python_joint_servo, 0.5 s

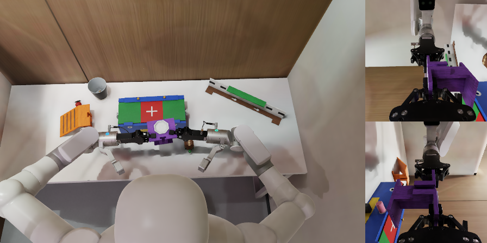R joints 38 46 -49 -89 -34 -53 0, 436 -11 209, 12 99 0, 0 0 100, 6. L joints -82 54 111 -86 36 -48 41, 424 63 209, 4 -100 0, 0 0 -100, 6. Camera 1 -25 1228, 43 -2 -90, -3 -100 1
right.servo_j([0.665, 0.800, -0.847, -1.547, -0.596, -0.931, 0.001])
right.gripper.move(0.006)
left.servo_j([-1.438, 0.945, 1.936, -1.497, 0.622, -0.841, 0.714])
left.gripper.move(0.006)

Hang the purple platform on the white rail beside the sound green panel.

right.servo_j([0.671, 0.798, -0.846, -1.540, -0.592, -0.943, 0.009])
right.gripper.move(0.024)
left.servo_j([-1.438, 0.945, 1.936, -1.497, 0.624, -0.848, 0.715])
left.gripper.move(0.000)
